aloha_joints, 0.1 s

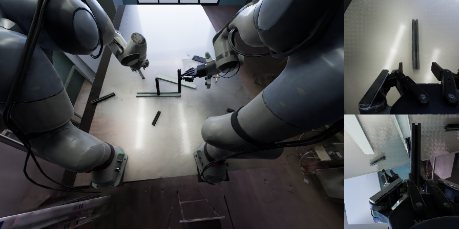R joints -18 2 11 -144 74 112 -131, 455 -137 191, 12 88 -46, -96 22 17, 20. L joints -26 24 14 -121 41 161 103, 645 166 100, 42 22 -88, 44 -90 -1, 65. Camera -108 -42 704, 49 -5 -87, -4 -100 3
[-0.457, 0.416, 0.246, -2.113, 0.717, 2.811, 1.795, 0.74, -0.310, 0.036, 0.184, -2.510, 1.299, 1.960, -2.294, 0.23]

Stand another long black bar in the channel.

[-0.484, 0.422, 0.266, -2.106, 0.761, 2.834, 1.752, 0.73, -0.267, 0.170, 0.231, -2.433, 1.350, 1.897, -2.539, 0.00]
